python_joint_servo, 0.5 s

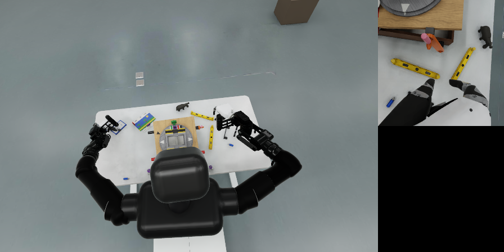R joints 61 -57 27 97 -80 16 -16, 482 -219 183, 15 42 -89, 96 14 23, 24, tips -3 144 197, -3 171 212, -19 118 166, -41 123 160, -62 131 156. L joints -67 41 11 -42 35 -2 11, 565 409 23, 34 -50 -80, 81 59 -3, 73, tips 12 102 204, 11 191 211, 27 115 170, 49 119 164, 70 124 158. Camera -108 -35 1151, 49 -3 -87, -8 -100 -1
right.servo_j([1.067, -0.988, 0.471, 1.691, -1.389, 0.283, -0.284])
right.gripper.move(0.024)
right.move_thumb(-0.003, 0.144, 0.197)
right.move_index(-0.003, 0.171, 0.212)
right.move_middle(-0.019, 0.118, 0.166)
right.move_ring(-0.041, 0.123, 0.160)
right.move_little(-0.062, 0.131, 0.156)
left.servo_j([-1.168, 0.717, 0.191, -0.739, 0.616, -0.038, 0.188])
left.gripper.move(0.073)
left.move_thumb(0.012, 0.102, 0.204)
left.move_index(0.011, 0.191, 0.211)
left.move_middle(0.027, 0.115, 0.170)
left.move_ring(0.049, 0.119, 0.164)
left.move_little(0.070, 0.124, 0.158)

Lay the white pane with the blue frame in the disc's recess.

right.servo_j([1.062, -0.998, 0.469, 1.680, -1.397, 0.285, -0.264])
right.gripper.move(0.028)
left.servo_j([-1.156, 0.701, 0.190, -0.720, 0.615, -0.033, 0.175])
left.gripper.move(0.079)
left.move_index(0.011, 0.190, 0.212)
